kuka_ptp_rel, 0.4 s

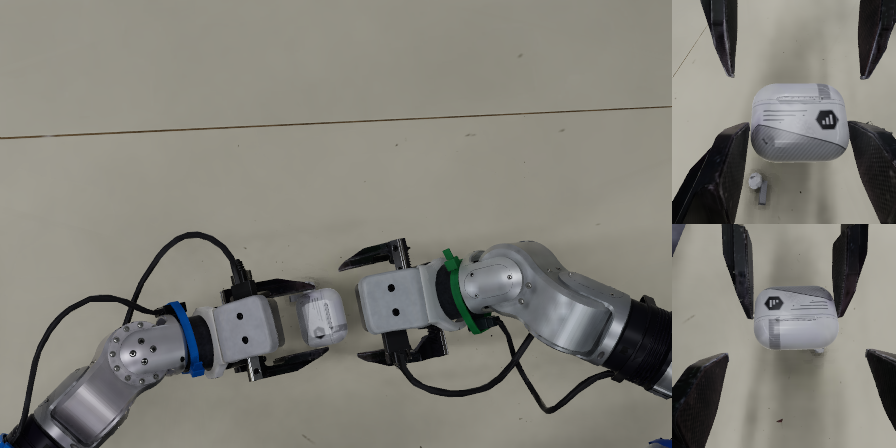R joints -68 -68 61 -28 47 28 41, 235 -10 125, -1 73 -69, 97 17 17, 76. L joints -22 64 -29 -31 -40 17 -36, 230 36 111, 22 -88 -43, -97 -17 -15, 54. Camera 81 17 940, 28 -1 -96, -4 -100 0

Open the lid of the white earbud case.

R: PTP_REL {A1 -0.90, A2 2.93, A3 0.51, A4 -0.21, A5 0.37, A6 2.42, A7 -2.20}
R: GRIP(77.1)
L: PTP_REL {A1 -0.11, A2 0.03, A3 0.07, A4 -0.23, A5 -0.16, A6 0.25, A7 0.11}
L: GRIP(12.4)
